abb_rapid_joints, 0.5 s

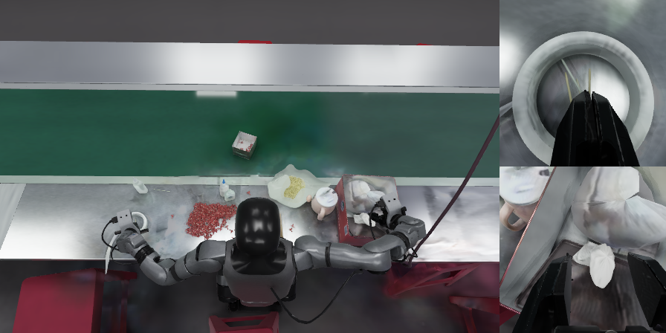R joints -60 -122 100 23 88 -4 64, 178 -418 174, 57 22 -79, 35 -93 -1, 44. L joints 11 55 47 22 -20 47 -40, 161 484 15, 60 21 -77, 35 -94 2, 1. Camera -183 35 1167, 47 0 -88, 2 -100 1
T_ROB_R: MoveAbsJ [-59.8,-122.5,100.0,23.1,88.1,-4.3,64.1], vmax, fine, tool0;
T_ROB_R: g_MoveTo 44.4;
T_ROB_L: MoveAbsJ [11.1,55.2,47.4,22.5,-20.4,46.9,-40.1], vmax, fine, tool0;
T_ROB_L: g_MoveTo 0.8;

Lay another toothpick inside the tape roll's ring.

T_ROB_R: g_MoveTo 44.9;
T_ROB_L: MoveAbsJ [11.5,55.2,49.0,21.7,-20.3,46.9,-39.5], vmax, fine, tool0;
T_ROB_L: g_MoveTo 0.0;
